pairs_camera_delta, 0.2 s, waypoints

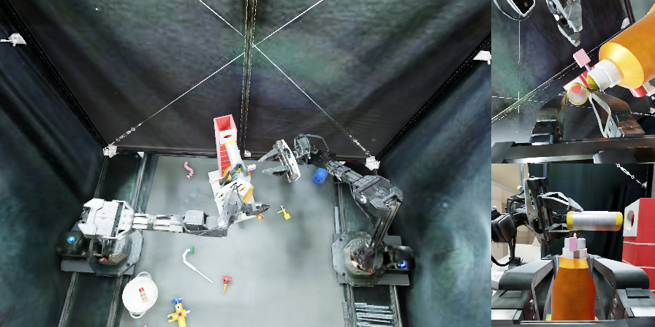R 61 7 1019, -86 16 -48, -36 -85 37, 31. L -29 2 949, 16 -75 64, -53 48 70, 36. Camera 1226, 4 -44 -90

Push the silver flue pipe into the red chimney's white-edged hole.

R: position x=-1 y=+0 z=+0 rotation rx=+0.2 ry=+0.0 rz=+0.6 grip=+1 | L: position x=-7 y=-15 z=+2 rotation rx=+0.0 ry=+0.3 rz=-0.8 grip=-36
